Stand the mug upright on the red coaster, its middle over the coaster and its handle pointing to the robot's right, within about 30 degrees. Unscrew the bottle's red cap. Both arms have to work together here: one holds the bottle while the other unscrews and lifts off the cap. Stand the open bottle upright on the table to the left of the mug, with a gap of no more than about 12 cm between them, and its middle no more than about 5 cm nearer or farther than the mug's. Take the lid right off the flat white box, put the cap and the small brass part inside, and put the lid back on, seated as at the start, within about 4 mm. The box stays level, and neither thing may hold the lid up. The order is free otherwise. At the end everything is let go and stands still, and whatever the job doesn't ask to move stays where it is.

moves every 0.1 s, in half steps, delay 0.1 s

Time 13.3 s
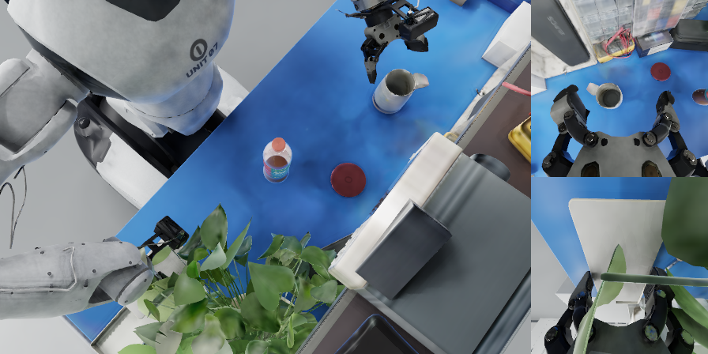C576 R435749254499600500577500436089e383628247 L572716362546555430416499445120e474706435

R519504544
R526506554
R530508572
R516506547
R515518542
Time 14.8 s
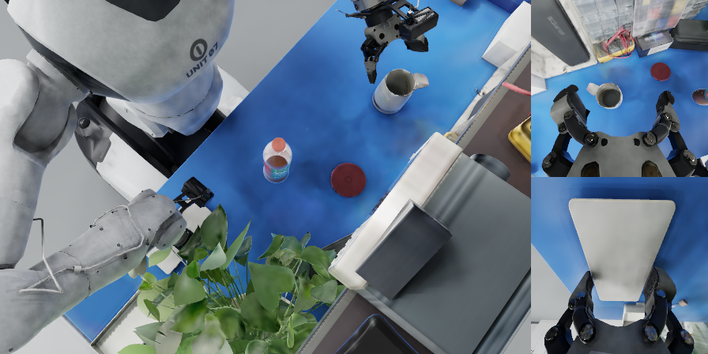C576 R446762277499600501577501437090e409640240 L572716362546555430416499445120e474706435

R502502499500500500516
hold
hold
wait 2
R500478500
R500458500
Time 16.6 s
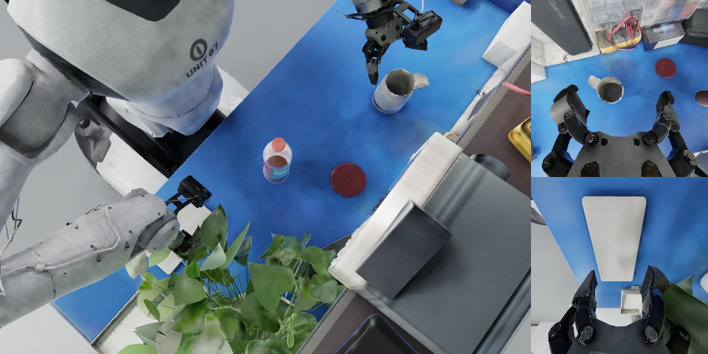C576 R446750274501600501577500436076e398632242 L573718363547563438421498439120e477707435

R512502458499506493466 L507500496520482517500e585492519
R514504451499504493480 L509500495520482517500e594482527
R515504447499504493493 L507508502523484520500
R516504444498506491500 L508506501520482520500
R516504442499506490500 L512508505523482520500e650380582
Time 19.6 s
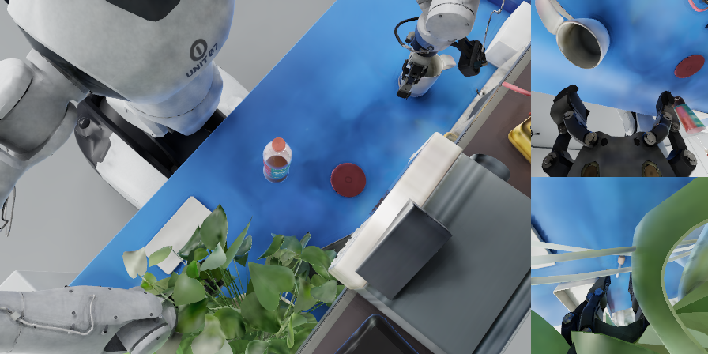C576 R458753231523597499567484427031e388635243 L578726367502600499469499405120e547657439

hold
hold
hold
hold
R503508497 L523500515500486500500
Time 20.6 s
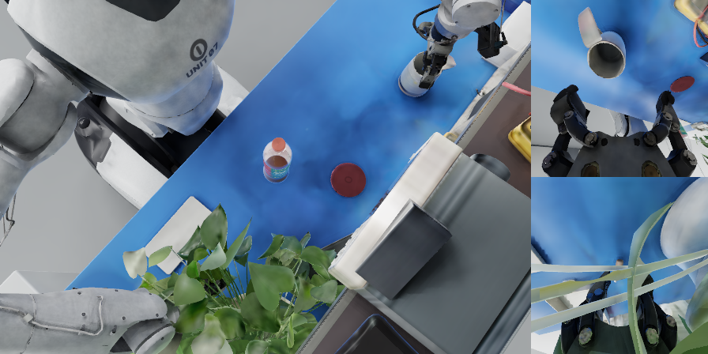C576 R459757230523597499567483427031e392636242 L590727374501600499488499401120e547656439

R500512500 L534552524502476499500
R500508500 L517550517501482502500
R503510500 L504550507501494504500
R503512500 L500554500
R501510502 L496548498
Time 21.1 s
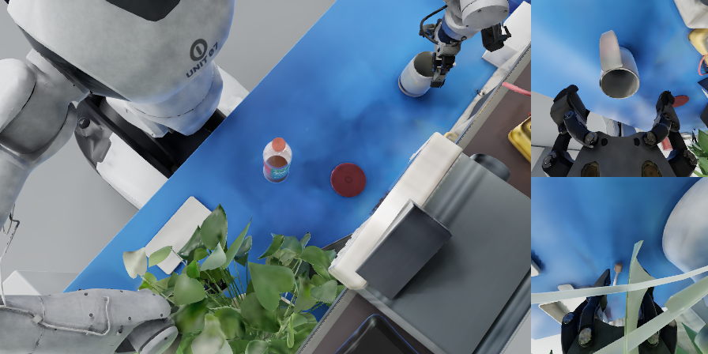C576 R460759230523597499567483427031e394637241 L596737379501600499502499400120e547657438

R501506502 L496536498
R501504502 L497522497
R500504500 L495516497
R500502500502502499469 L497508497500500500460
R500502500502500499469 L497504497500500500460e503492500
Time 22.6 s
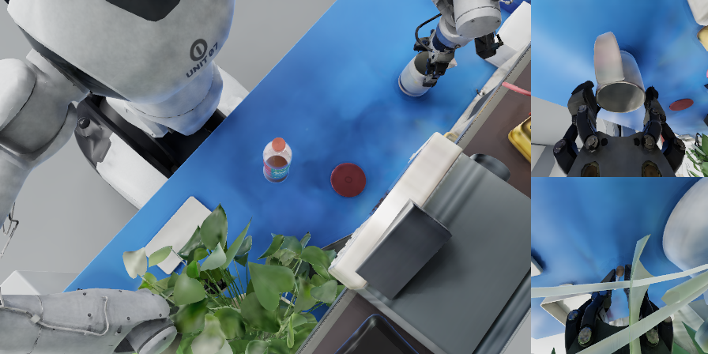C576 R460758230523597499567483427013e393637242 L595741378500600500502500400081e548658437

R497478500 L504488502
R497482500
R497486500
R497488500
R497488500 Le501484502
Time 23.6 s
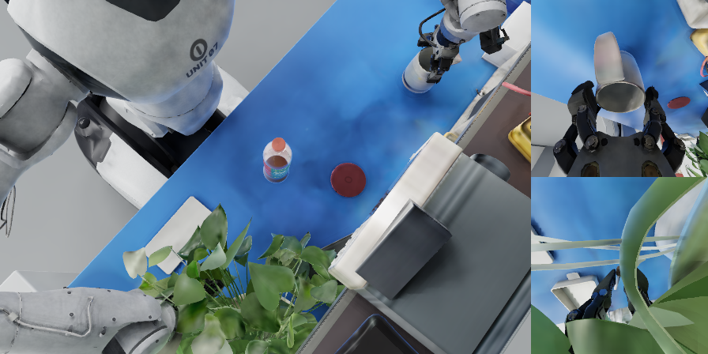C576 R459751230524597499567483427013e388634243 L596738378501600500503500400081e548655437

hold
hold
hold
hold
R490500501501500502490 L492500491500518500490
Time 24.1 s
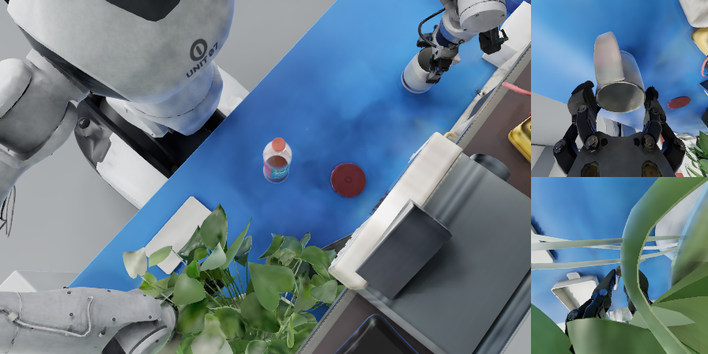C576 R458751230523597499567483427013e387634243 L596738378501600500503500400081e548655437

R482500500503502503490 L486500480500534500490
R479500500502502506490 L478500471498540501490
R480498498 L476500466498540501490
R479498500501500504490 L473500462500540500490
R475500498502500506490 L471500459500540500490
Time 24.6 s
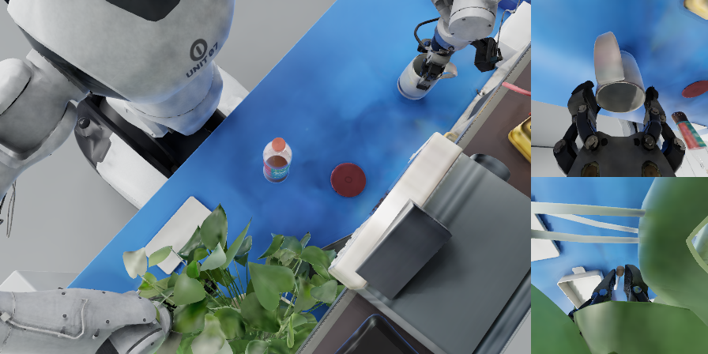C576 R454751230520598501567487427013e385634244 L592738373501600499473499404081e549655436

R473498499 L465500453500540500490
R470498496501500504490 L464500452500540500490
R469498498502500506490 L463500448500540500490
R470498496 L463500448500540500490
R468500496501500504490 L462500446500542500490e514494467
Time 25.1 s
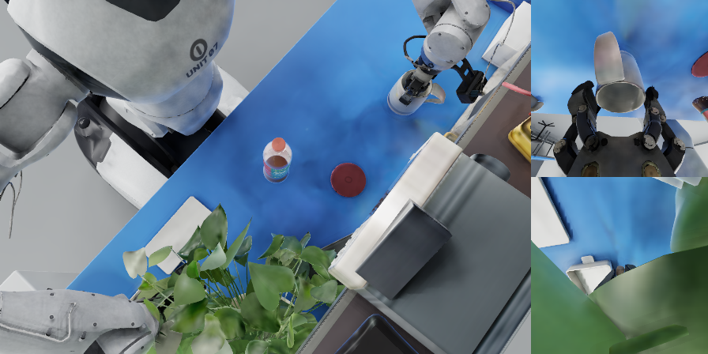C576 R446751230515599503567492427013e380635246 L584738362501600499441500419081e551656431

R466502500502500506490 L462498446501542502490e514490464
R466500497 L463498445500540500490
R463502497501502504490 L463498448500540500490
R466502497501502504490 L461500449500540500490
R468502496501500504490 L462500446500540500490
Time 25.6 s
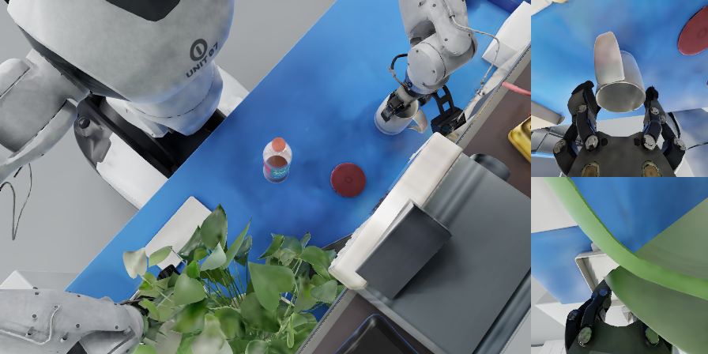C576 R438752230511599505567496426013e375636248 L576738350501600499418500443081e554656423

R472504498501500504490 L460498447500542500490
R475508498501500504490 L461498449500542500490e511488454
R475508498501500504490e509486498 L463500448500540500490e511484451
R473508497501500504490e511484498 L466498448500540500490
R479508494 L466498448500540500490
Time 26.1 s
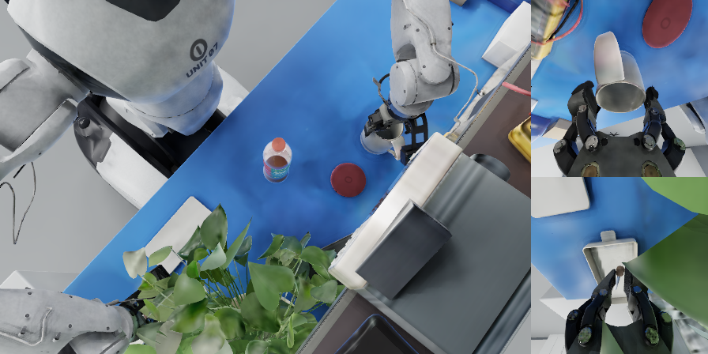C576 R430754231507600507568500426013e373635249 L566738336499600498402499480081e556655412

R485512495 L466500448502540499490
R490512495 L466502451502540499490
R492514497 L467502452500538500490e501482449
R492514497 L472502458500538500490e501476452
R493514498e509502495 L477502461500540497490
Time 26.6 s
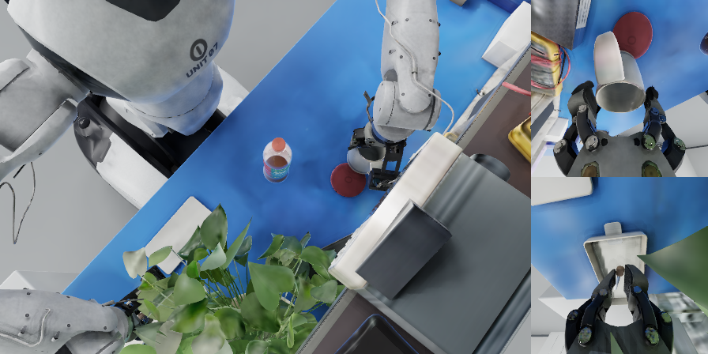C576 R427756230506600506568501426013e374635249 L557738324498600498401499515081e557654400

R497512497e510500494 L480504467500540497490
R496508495 L478506469500540500490
R499506496 L482508473500538500490
R500508494 L486510478500538500490e495486470
R502508496 L490512485500540500490e498484476
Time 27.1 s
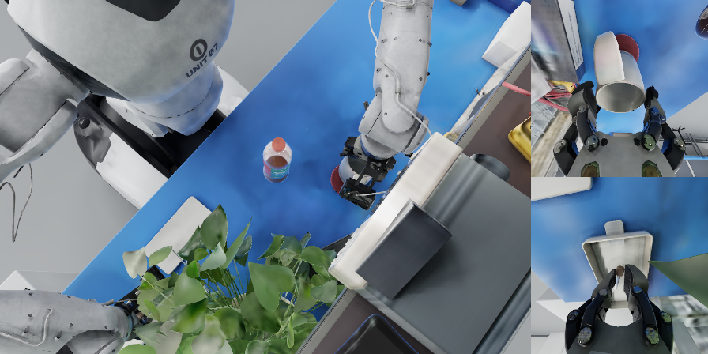C576 R426759230506600507568501426013e375635248 L552740316498600499413499550081e556652392

R500506497 L495510488500540497490
R500504497 L498512494500538497490
R499504496 L496510495500538500490
R499504496 L499510498500526500490
R499504496 L499510498500512500490
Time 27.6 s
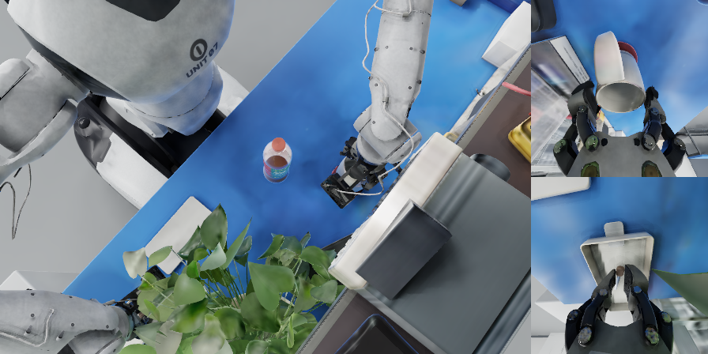C576 R426760230506600507568501426013e375636248 L551742314498600499434500575081e556651388

R500502494498502501514 L497508500502504499530
R502500496500502500514 L497506500502502499530
R502500496500500500512 L498504501500500500524
L498504501500500500507
L498504501
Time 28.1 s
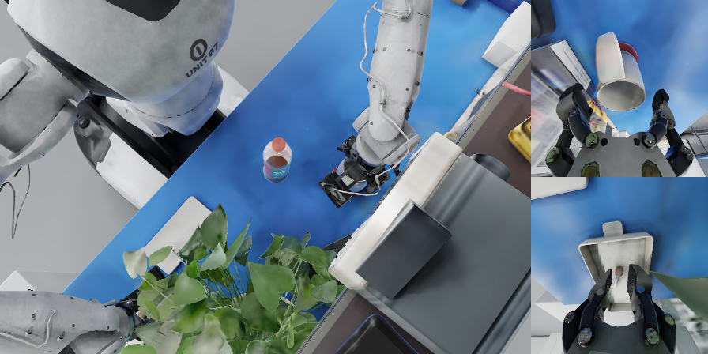C576 R426760230506600507567501426025e375637248 L551743314499600499438500578108e556651388

L498504501
hold
R499482498 L498480501
R499466498 L500456500
R495452491497494503500 L503428497
R489446484494486505500 L506414498
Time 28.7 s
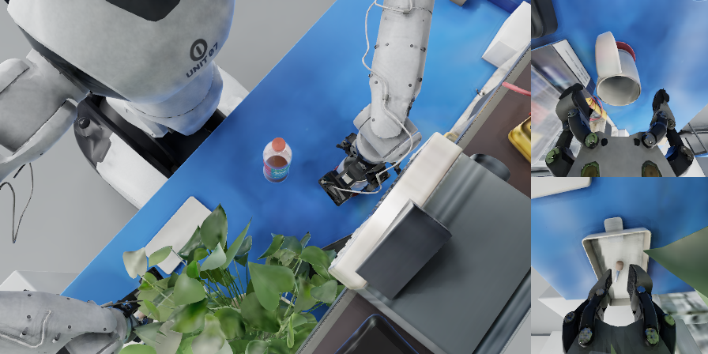C576 R425756229504600506568502427026e375633249 L550738315498600500438499578109e556649389

R486456480494486505500 L505442496
R488470486495490504500 L506478498
R489480491497494503500e515466505 Le499478496
R492484494498494501500e517470504 Le499476493
R492488494497494503500 L503496500
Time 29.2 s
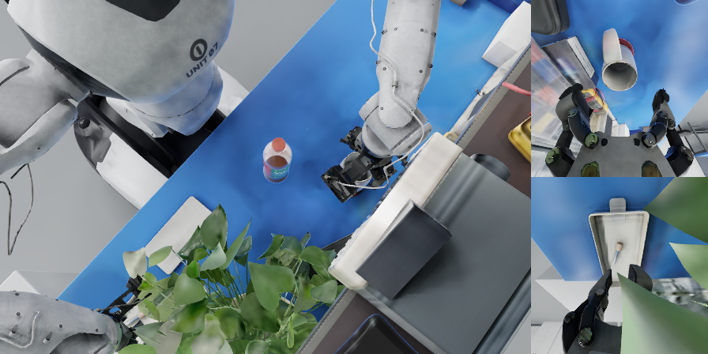C576 R422748225501600503574501433026e377624251 L551729314498600499438500578109e557642390

R495490497
R497490497498496501500
R496490495
R495492497498496501500
R496494498e514484501 Le498484494
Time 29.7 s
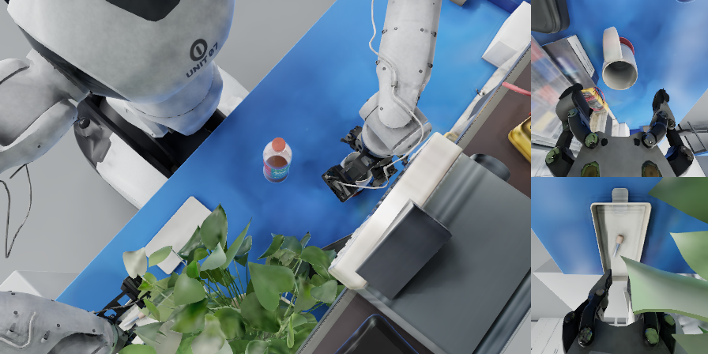C576 R420745224499600501576501435026e378620251 L551729314499600499438500578109e556641389

Re513486500 Le498484494
hold
R501502504
R501500504
hold
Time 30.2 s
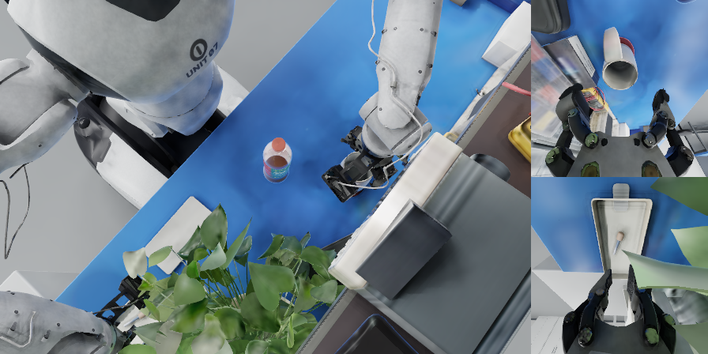C576 R420744223498600500577501436026e380618251 L551728314499600499438500578109e556639389

hold
hold
hold
hold
hold
R513486512500508500529 L495500507492494509511
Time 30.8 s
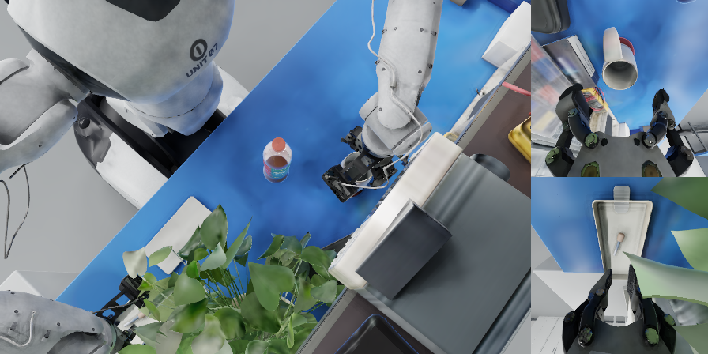C576 R420744224499600500577501436026e380618252 L551729314499600499438500578109e556639390

R525470526500518500529 L489498512484488521511
R536456535499518498519 L493500519483486523507
R538452538499516498500 L491500521483490520500
R530462532500512500500 L490500516488492513500
R529462531498510501500 L492500518489492512500
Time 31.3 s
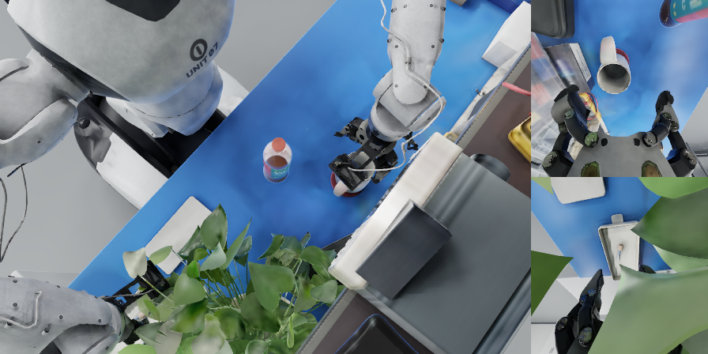C576 R427736232499600501566501425054e382611255 L548728317484598485431500573119e558641401

R534458537498512501500 L487500516486492515500
R541452541499512498500 L491500521486490515500
R525470523499506498500 L493502514491494508500
R522472523498506501500 L493502514491494508500
R531464534498512501500 L487500516488494513500
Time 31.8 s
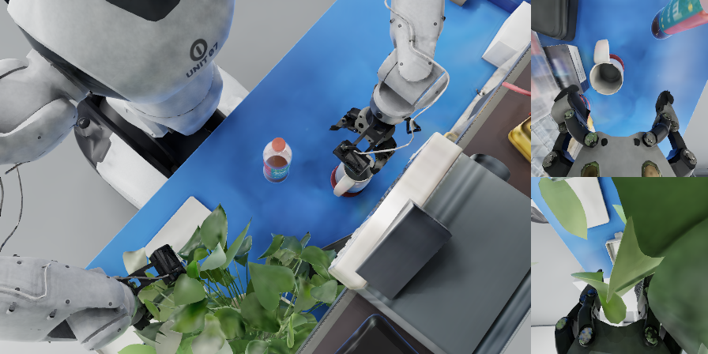C576 R434727240499600501558501419054e385604258 L545728320475593474427500568119e557643412

R542456543500512500500 L488500523486490515500
R525474526500506500500 L493500516491494508500
R525474526498506501500 L490502516491494508500
R533468538498512501500 L486500517486492512500
R543460544497512500500 L484504524485490513500
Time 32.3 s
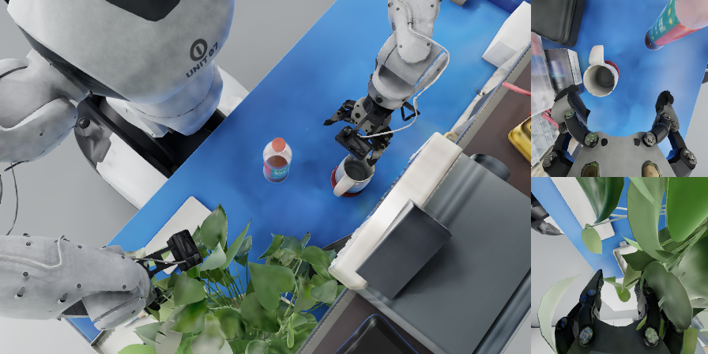C576 R442719249499600502549502413054e390598262 L542727323468587462423500564119e556645421

R525476526 L490502516492494507500
R526478528498506501500 L489502518491496508500
R534472539500512500500 L484502519486494512500
R543466547500510500500 L481506527486490512500
R526480528 L487506519492494507500
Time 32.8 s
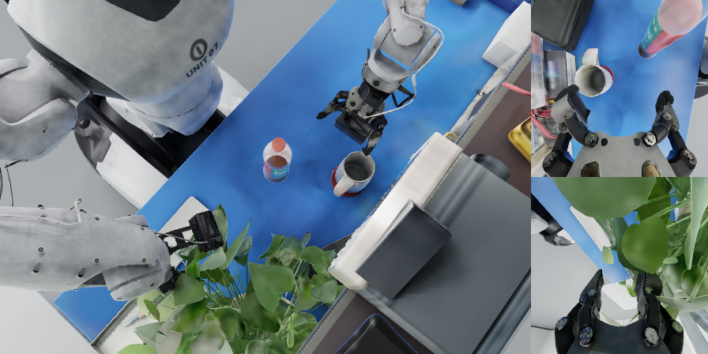C576 R451711259500600501539501408054e395593266 L538727327463578450419500559119e552647432

R528482529498506501500 L484506519491494508500
R536478543498512501500 L480506517486492512500
R546472550500512500500 L477510525485490513500
R526484530e517496504 L486508517492494507500
R529486528498506501500 L483510517492494507500
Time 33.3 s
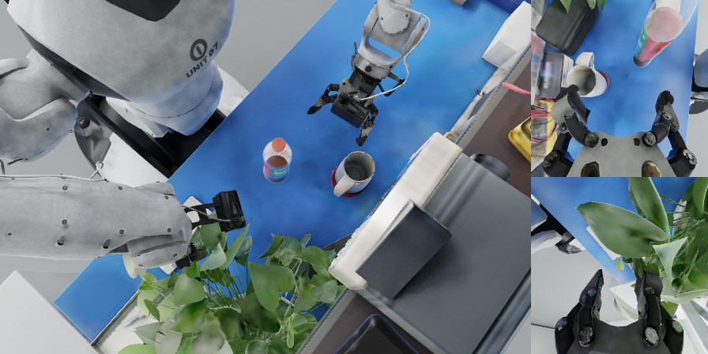C576 R459706268499600501530502405054e402589270 L534727330461569439416500554119e548648440

R539482543500512500500 L480508514487494509500
R549476551499512498500 L475514524486492512500
R529486528498506501500 L485510516492494507500
R530488529498506501500 L482512516491494508500
R539486543500512500500 L478508511484492509500
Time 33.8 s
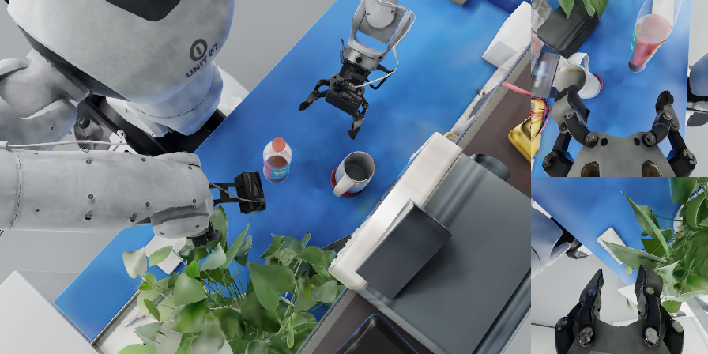C576 R467702278499600501521501402054e409587273 L529728333460559429413500549119e545648444

R550484552500512500500 L473516521485492510500
R530490532500506500500 L482512516492496507500
R531492534500506500500 L484514511492494507500
R541490544500512500500 L480512507485492507500
R551490554499512498500 L470520515485492510500
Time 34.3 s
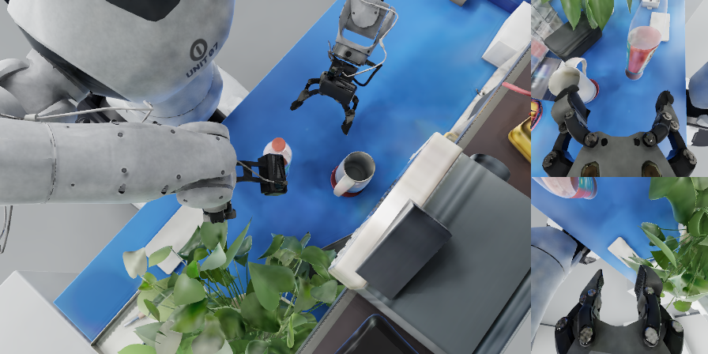C576 R477699288499600501511501401054e417585277 L525729334461546420410501544119e543649447

R531494534500506500500 L482516513492494507500
R533496535500506500500 L482516510492494507500
R542496546500512500500 L478514505484494506500
R552496555500512500500 L469522510484494509500
R534496534500508500500 L481516508492496507500
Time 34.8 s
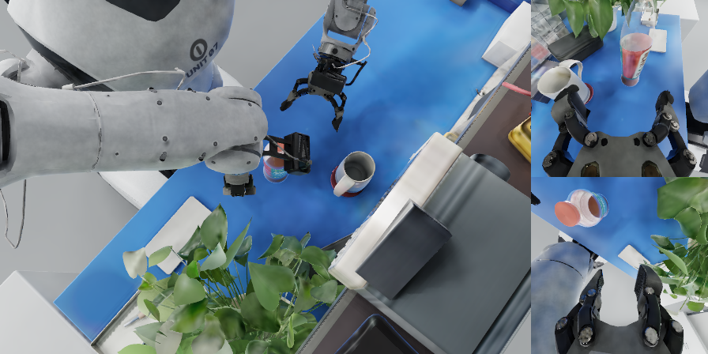C576 R486698299499600501500501400054e427585282 L519732335464532412408501538119e543652446

R533498535500508500500 L481516508491494505500
R542500546500512500500 L480514504484492506500
R548500553500510500500e547514518 L470524508487494509500
R533500535502506499500e531512508 L481518506491496505500
R526500530502506499500 L484514506493496504500e493526498
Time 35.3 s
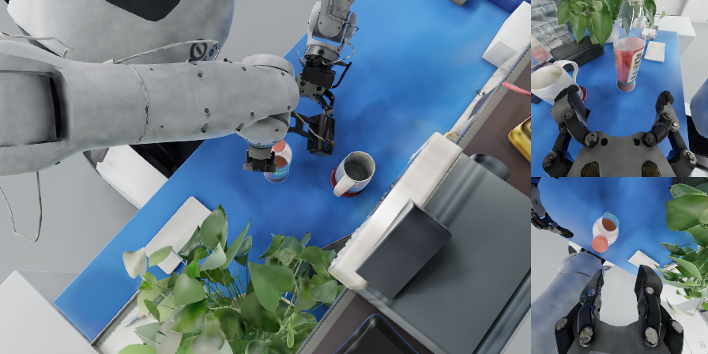C576 R496697309499600501491500400054e437587287 L515734336468519407405500533119e544658443

R526500528500508500500 L487512503493496504500e493526498
R526500528500506500500 L487512503493496504500
R521500521 L490510503494496502500
R517500520502504499500 L491510502496498501500
R513500515 L493508504497498503500
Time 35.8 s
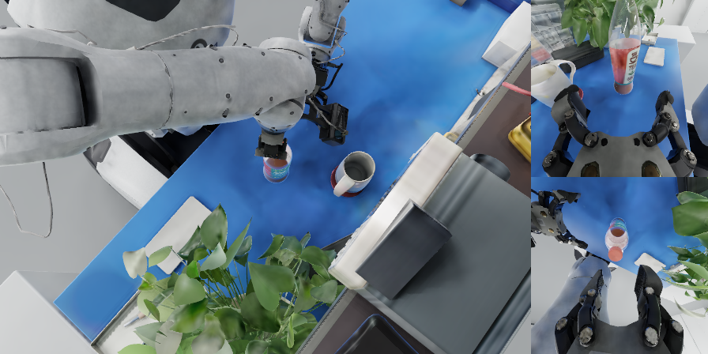C576 R501697315500600501485501401054e442589290 L512736336471511405404500529119e543663442

R510500512 L494508502497498503500
R510498512500502500500 L495508504
R510498512 L494506502498500501500
R511500509500502500500 L495506504497498500500
R509500511e510510494 L494506502
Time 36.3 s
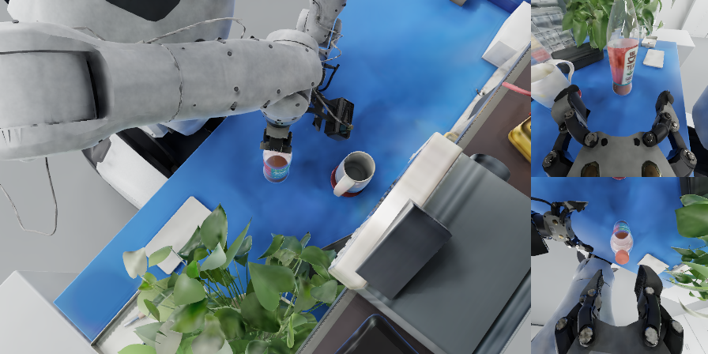C576 R503697318500600501483501401054e444590292 L511737336472508404404500528119e543665441

R507500508e507508489 L495506504
R502498506 L498504501
L498504501
L500504503
L500504503
hold
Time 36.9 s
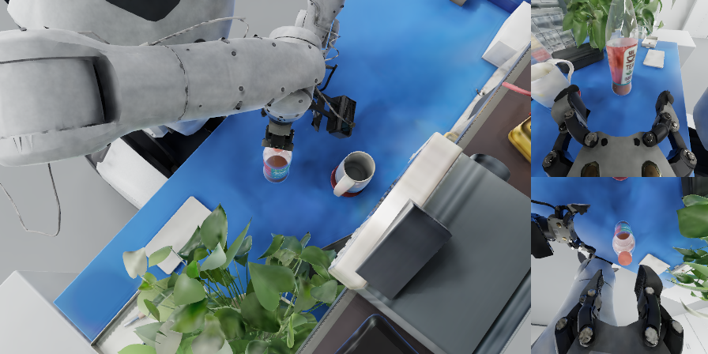C576 R504698319500600501483501401054e446591291 L510737336472508404404500528119e543667440

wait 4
R498514494 L490502477
R495528488 L484504453
R492532488 L478504437
R493528492 L482504439
R496522495 L486502446
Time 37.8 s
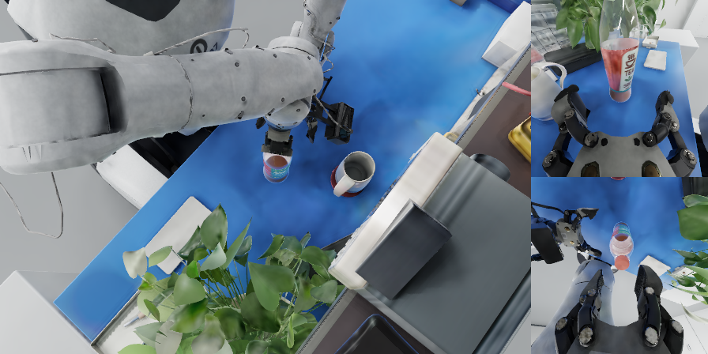C576 R504702317500600501483501402054e447592290 L506739328472508404404500528119e544671436

R497518497 L491502455
R497516500 L493500464
R497514500e507510486 L495500470
R497512500e507510486 L498500476e495516491
R497506503 L500500484e495512497
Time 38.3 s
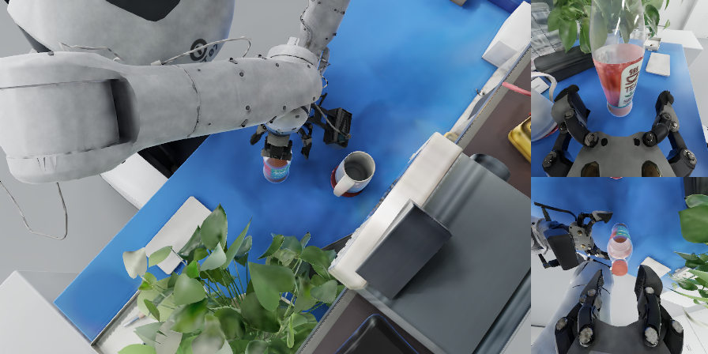C576 R504705317500600500483500402054e449594288 L504740319472508404404500528119e544676430

R497506500 L498500489
R497506500 L497502490
R497508500 L497500487
R499508498 L498502486
R499506498 L499500490
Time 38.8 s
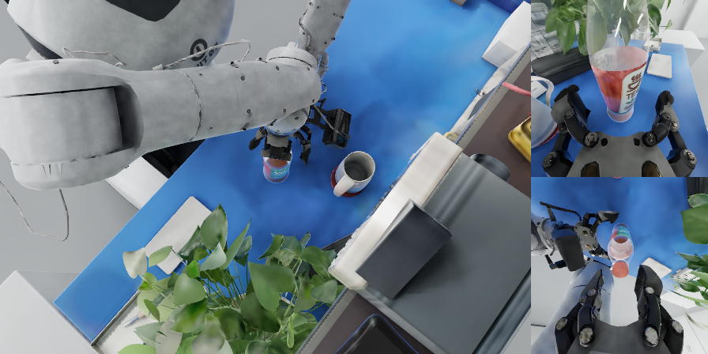C576 R504706317500600501483501402054e449595287 L503740316472508404404500528119e544678428

R497506500 L501500492
R498506501 L501500492
R498506501500502500460 L501500492498500501460
R497504500500502500460e503506492 L502498496498500501460
R497504500501500502460 L502498499498500501460
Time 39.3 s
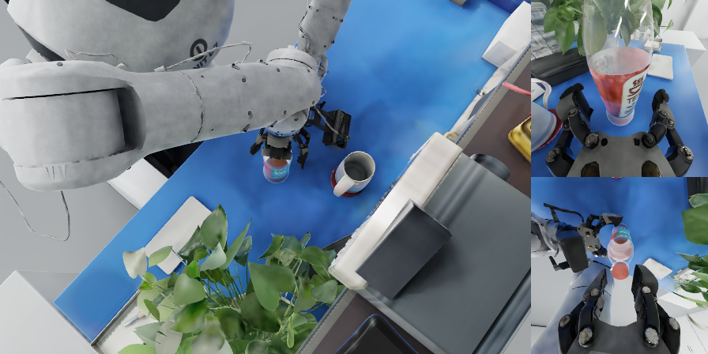C576 R504707317500600501482501402035e450595287 L503740314472507404404500528098e544679427

R498502501501498502474 L502498499500500500460
R498502501500500500475 L502500499500500500460
R498502501500500500475 L499498498500500500460
L500498497500500500460
L500498497500500500460
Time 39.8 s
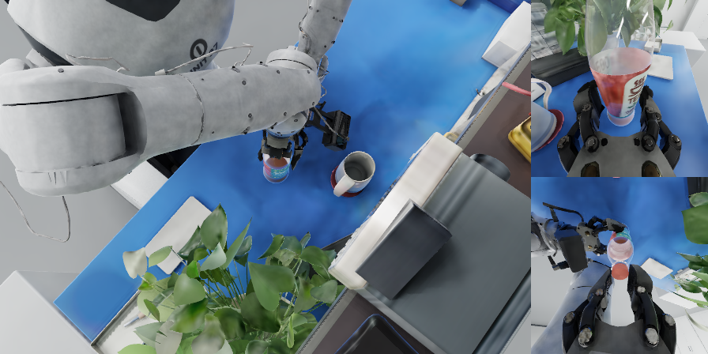C576 R504707317500600501482501402026e450596286 L503740314472507404404500528065e544679427

L500498497
L502498499
L500498500
L500498497
R498502501500482500490 L500498497
R498502501500466500490
R497502500498460501490
R497502500498460501490
R498502501501462502490
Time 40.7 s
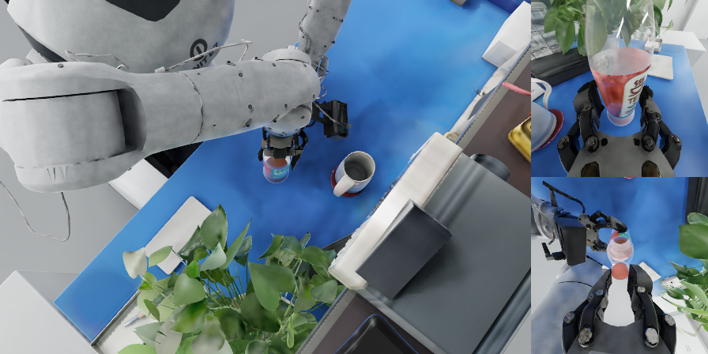C576 R504707317500600501505501400026e450595287 L503740314472507404404500528065e544679427

R498502501501462502490
R498502501500460500490
R498502501500460500490
R498502501500460500490e501508489
R498502501500462500490e502508487
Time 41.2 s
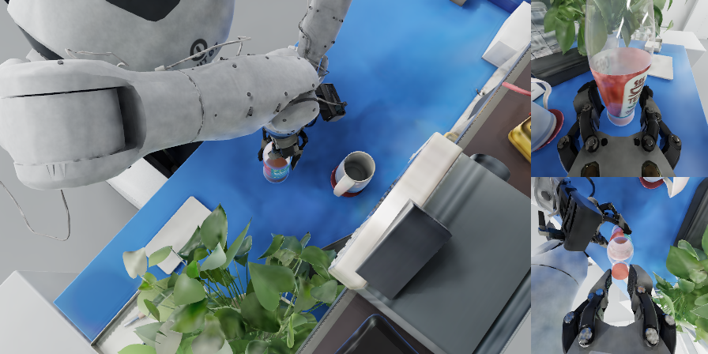C576 R504707317500600501537501407026e450595287 L503740314472507404404499528065e544679427

R498502501501462502490
R498502501500460500490
R498502501500460500490
R498502501500462500490
R498500501501462502490
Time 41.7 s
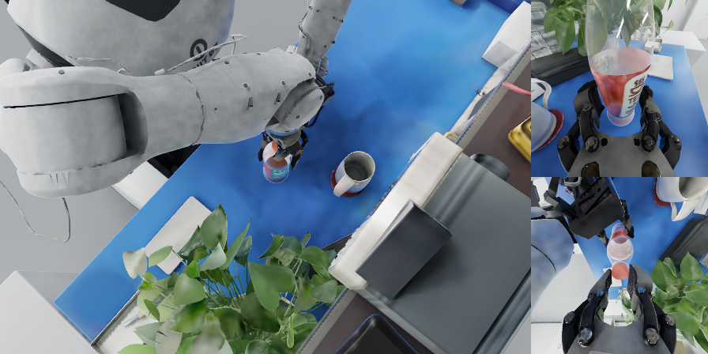C576 R504707317499600500570501429026e450596286 L503740314472507404404499528065e544679427

R498500501501462502490
R500500500500460500490
R501498502502460499490
R500498503502462499490
R500498503500462500490
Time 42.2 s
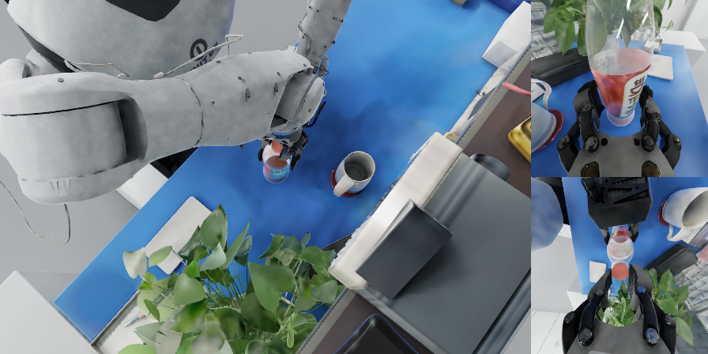C576 R504707317499600500591501459026e450597284 L503740314472507404404500528065e544679427

R500500503501460502490
R500500503503462500490
R501490502503480500490
R500482503
R501464502
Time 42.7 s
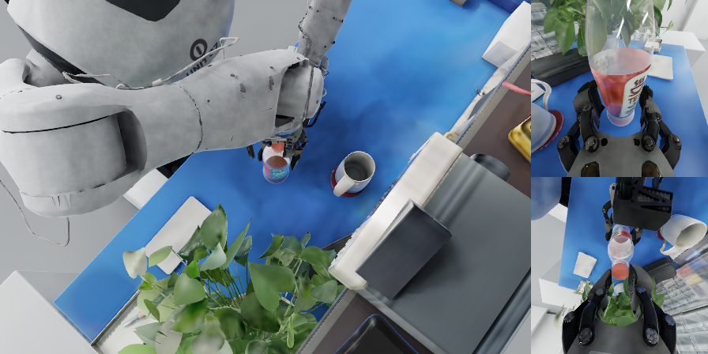C576 R504705317498600500599502485026e449598282 L503740314472507404404500528065e544679427

R503448500
R506464498
R509484498 L500502503
R503496497
R503498497
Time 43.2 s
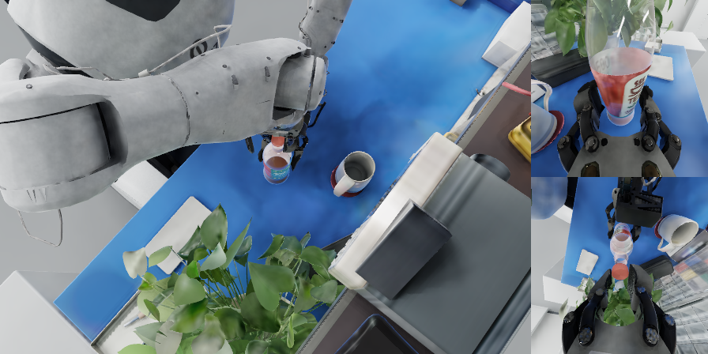C576 R504699317498600500599502485026e446595282 L503740314472507404404500528065e544679427

R503498497
R503498497
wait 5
R483500480500502500490 L498494501
R466500463500506500490 L501488502
R454504450500510500490 L505486503
R450506445500508500490 L511486504
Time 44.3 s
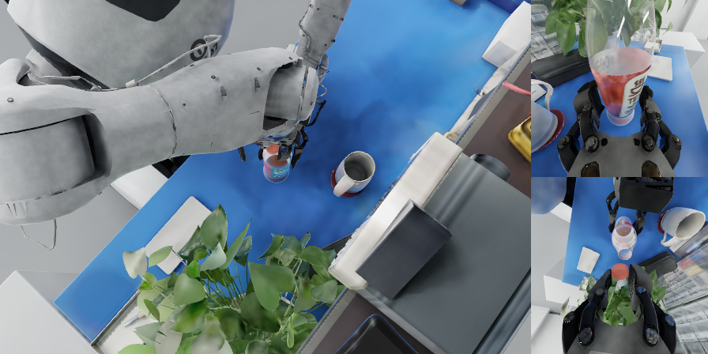C576 R500699312499600500598501482026e442594279 L503739315472507404404499528065e544678428

R454506452500506500490 L511488504
R455508454500506500490 L514488507
R453512451500506500490 L518488508
R449516446500508500490 L522486510
R463512466 L515488505
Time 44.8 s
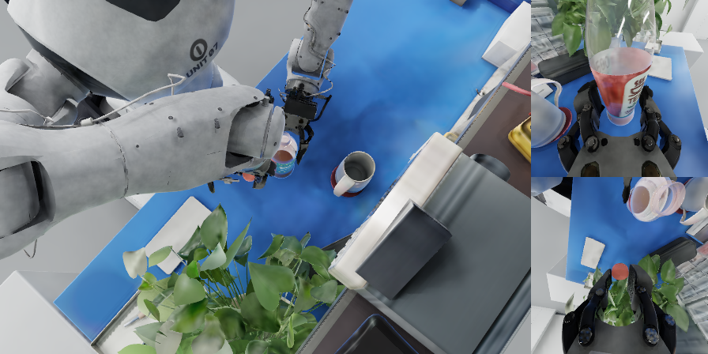C576 R490700300499600500598501478026e431594270 L506737317472508404404499528065e545675430

R466512466501504502490 L521492509
R459518456500504500490 L529492515
R449522449500508500490 L538494520
R463516469503506500490 L529496512
R466516469503504500490 L530496514
